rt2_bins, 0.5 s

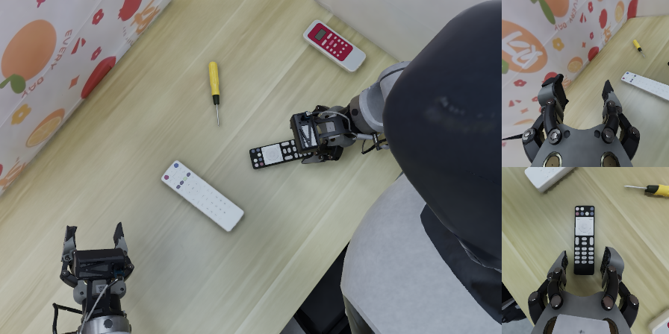R 305 -77 30, 36 60 -71, 86 -52 0, 65. L 416 305 209, 82 -52 -22, -57 -73 -38, 66. Camera 151 215 1206, 16 -16 -97, -71 -71 0

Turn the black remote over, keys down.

0 128 128 120 128 128 130 204 128 128 128 128 128 128 116
